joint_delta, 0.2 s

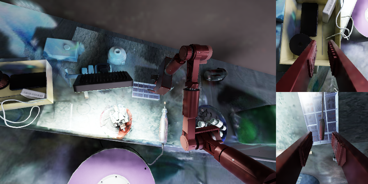R joints 156 -85 -85 -97 3 123 -67, 539 -338 113, 0 -1 -100, 88 -47 0, 30. L joints 5 77 -86 -87 -50 123 65, 616 389 246, 0 -47 -88, -100 0 0, 17. Base. Head -20 72. Camera 327 -21 744, 28 -30 -91, -26 -94 23

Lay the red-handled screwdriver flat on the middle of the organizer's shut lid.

done
